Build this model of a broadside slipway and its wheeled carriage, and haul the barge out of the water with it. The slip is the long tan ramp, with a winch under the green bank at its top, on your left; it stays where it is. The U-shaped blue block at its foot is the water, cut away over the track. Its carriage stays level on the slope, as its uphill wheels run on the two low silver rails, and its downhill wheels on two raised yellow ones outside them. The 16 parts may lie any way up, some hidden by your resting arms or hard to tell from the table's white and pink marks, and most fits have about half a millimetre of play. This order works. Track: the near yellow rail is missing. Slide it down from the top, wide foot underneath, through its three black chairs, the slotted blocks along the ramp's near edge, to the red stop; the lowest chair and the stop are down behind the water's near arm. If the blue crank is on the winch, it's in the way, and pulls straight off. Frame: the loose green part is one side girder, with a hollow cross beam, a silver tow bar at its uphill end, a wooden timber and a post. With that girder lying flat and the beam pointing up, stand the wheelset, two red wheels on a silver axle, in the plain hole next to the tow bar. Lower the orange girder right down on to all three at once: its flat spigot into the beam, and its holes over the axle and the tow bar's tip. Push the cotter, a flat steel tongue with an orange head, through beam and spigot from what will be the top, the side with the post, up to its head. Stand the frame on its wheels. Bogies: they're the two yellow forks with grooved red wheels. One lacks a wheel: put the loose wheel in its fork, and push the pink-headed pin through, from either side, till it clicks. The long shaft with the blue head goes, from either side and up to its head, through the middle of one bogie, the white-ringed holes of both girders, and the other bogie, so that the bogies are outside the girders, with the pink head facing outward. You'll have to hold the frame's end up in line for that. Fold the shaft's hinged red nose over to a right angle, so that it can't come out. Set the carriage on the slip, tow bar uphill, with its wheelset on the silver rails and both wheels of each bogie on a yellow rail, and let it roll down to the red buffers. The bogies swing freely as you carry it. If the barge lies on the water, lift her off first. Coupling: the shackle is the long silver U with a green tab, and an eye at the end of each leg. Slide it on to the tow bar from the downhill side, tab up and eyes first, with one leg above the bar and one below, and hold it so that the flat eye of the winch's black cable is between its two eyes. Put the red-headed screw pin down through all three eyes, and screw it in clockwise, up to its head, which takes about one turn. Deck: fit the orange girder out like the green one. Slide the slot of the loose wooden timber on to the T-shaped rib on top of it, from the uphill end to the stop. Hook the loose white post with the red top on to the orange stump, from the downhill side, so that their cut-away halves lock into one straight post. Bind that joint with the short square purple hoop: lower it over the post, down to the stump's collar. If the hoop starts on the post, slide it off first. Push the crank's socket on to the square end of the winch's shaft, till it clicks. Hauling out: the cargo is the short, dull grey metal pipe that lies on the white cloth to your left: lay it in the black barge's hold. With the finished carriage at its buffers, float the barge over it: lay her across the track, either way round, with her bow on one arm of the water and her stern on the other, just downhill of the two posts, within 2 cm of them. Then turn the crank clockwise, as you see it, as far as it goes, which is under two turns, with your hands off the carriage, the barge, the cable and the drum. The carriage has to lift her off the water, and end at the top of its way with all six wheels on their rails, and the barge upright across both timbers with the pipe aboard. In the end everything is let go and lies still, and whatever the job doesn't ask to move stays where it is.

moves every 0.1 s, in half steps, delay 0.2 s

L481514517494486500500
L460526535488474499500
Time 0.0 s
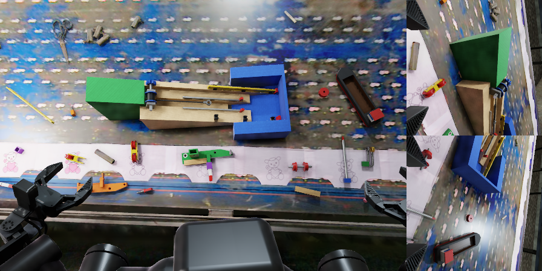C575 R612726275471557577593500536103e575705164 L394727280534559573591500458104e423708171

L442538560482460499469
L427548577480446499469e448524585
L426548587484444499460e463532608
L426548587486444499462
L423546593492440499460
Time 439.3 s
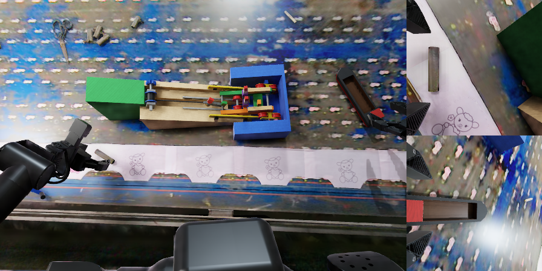C575 R636759332469571563590500544075e628667221 L391765296514597521585499447097e369652218

R501522508502506504500
R500510500
hold
hold
hold
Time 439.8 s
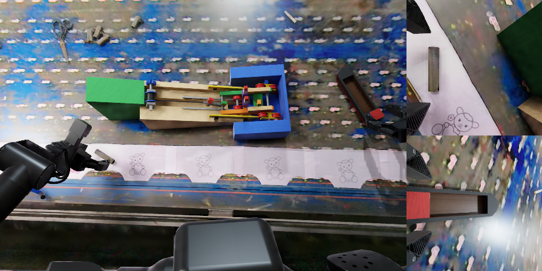C575 R636766333471571564591500541075e623677225 L391765296514597521585499447097e369652219

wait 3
R489518519 L506526506
R481534539500498500500 L511552513
R475534542 L514558505
R485522539 L510548501
R494514528 L506534500
R493512522 L504528498
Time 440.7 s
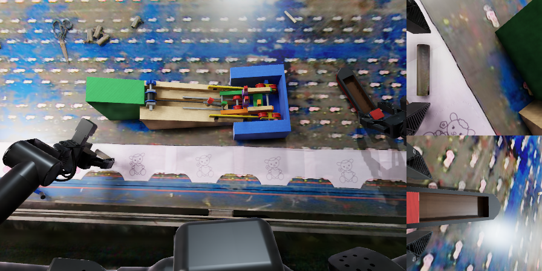C575 R633773339470571564591501542075e618683231 L392773299514597522585500447097e370655223

R495504512 L502516498
R498500506 L500508496
R502496504500500498470 L500504496500500500470
R502498502500500498470 L500504496500500500470
R502498502500500498477 L500504496500500500475
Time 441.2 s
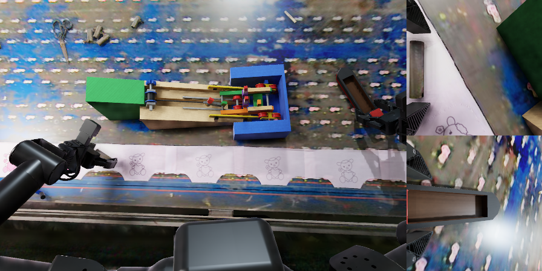C575 R632775342470571564591501542070e615685235 L393776299514597522585500447093e371656225

R504498500500500498487 L500504494500500500487
R504498500500500498487 L500504494498500500487
R504498500500500500487 L498504494498500500487
R504498500 L498504494
R504498500 L498504494
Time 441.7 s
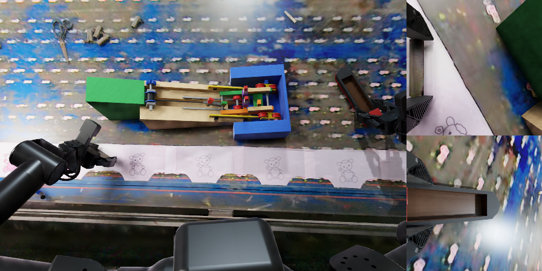C575 R632774342470571564591500542060e615685235 L393776299514597522585500447081e371656225

L498504494
L500504494
L500504494
L500502496
L500502496
L498504494
L500504494
L500502496
L500502496
L500504494
L500504494
L500502496
L500502496
L500502494
L500504494
L500504496
L500502496
R500484500 L500488494
R500470500 L500472494
R502462500 L500460502
R500464498 L501456510
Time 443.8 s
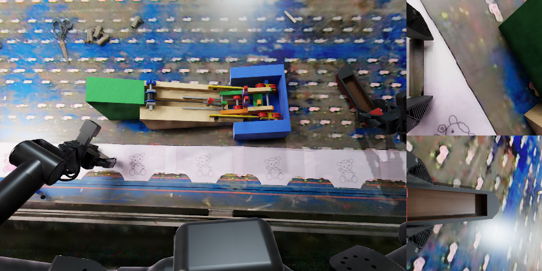C575 R632771342470571564591500542060e617684234 L393775297514597520585499447081e370656225

R500478498 L501472508
R500494498 L502486506
R498504498 L502496502
R498504498 L502496502
R498504498 L502496504
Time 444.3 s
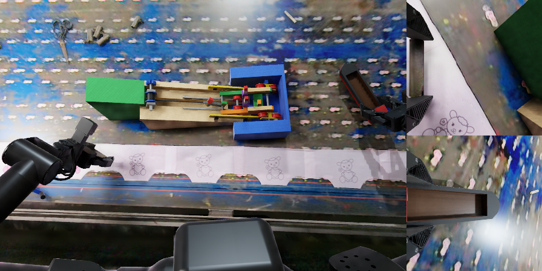C575 R632767342470571564591500542060e620680231 L393770298514597521585499447081e370654222

R498504498 L502496504
R498502498 L502496504
R498502498 L502496504
L502496504
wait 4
R484474499500504500490 L506472500500506498490
R468448498500506498490 L512442503500514494490
R430424493500508498490 L521402517505522490490
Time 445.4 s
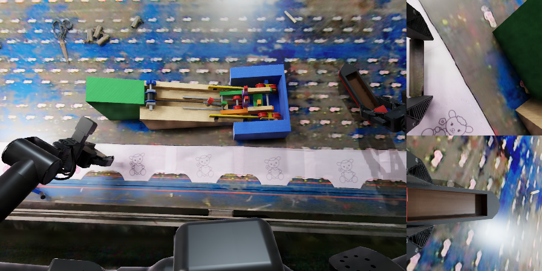C575 R631765342471571564592501540060e622677229 L394768298515597520584498446081e369653221

R403418487498510500490 L529380520505528488490
R375432481498508500490 L546374531507530486490
R369446481498510498490 L558380534507528486490
R359466478498508500490 L576392539509530487490
R357470484500508500490e494526496 L585402544509530487490
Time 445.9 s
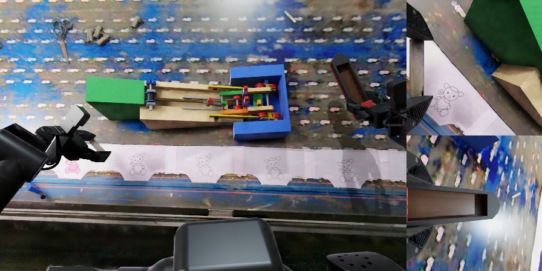C575 R608748340480572567596500528060e628667221 L404741301531594516568489427081e369649218

R355480484502510502490e482556503 L601420545509530485490
R347484486502510504490 L609432550511530485490
R351494484500510504490 L619446548511530483490
R348490492504510504490 L621456550511530483490
R350496492504510502490 L623472550509530485490e527532578
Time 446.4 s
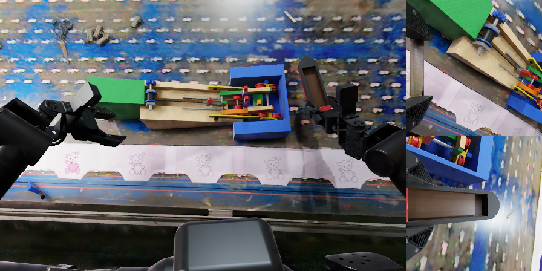C575 R575744335489572568599499517060e623677222 L430721312548587512545488411081e371650228

R350502490502510504490e413608534 L627482551511528485490e535544581
R364508491502508504490e408598528 L633502543509528481490
R376512492504508504490 L632512541509528481490
R410514492502506504490 L629518545511526481490
R432510495 L627526543513526481490
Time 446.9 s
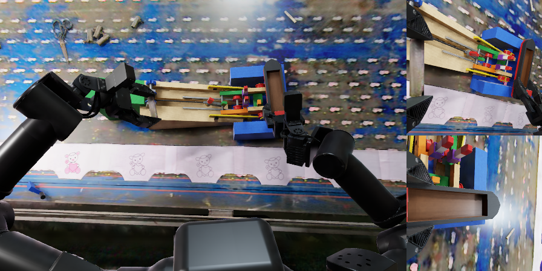C575 R543745333497570571600498506060e607698229 L461716325563578508520493402081e379657246

R472502502 L598532531509520487490
R486498501 L571528521505514490490e546546537
R498496504 L535516510502508496490e527532518
R498496504 L516508501
R498496504 L502504500
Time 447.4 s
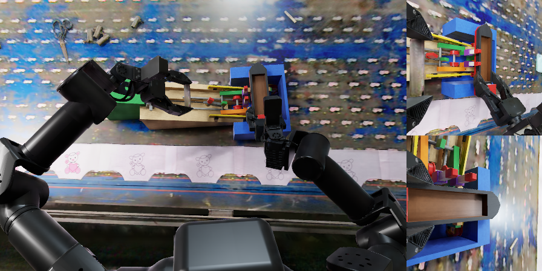C575 R535747332496571571600500505060e599704231 L482721332572570503504500400081e389666258

R498496504
R498496504
hold
hold
hold
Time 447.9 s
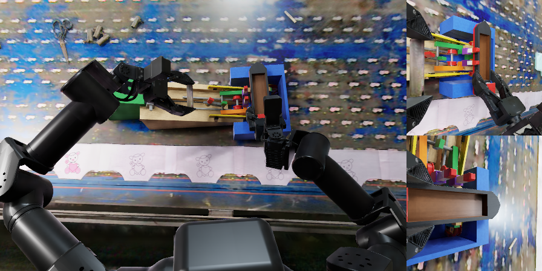C575 R535746332496570571600500505060e599704231 L482721332571570503504500400081e390667258

hold
R496510500500502498490
R494520500
R492516497
R498508496
R498504498
R500504498
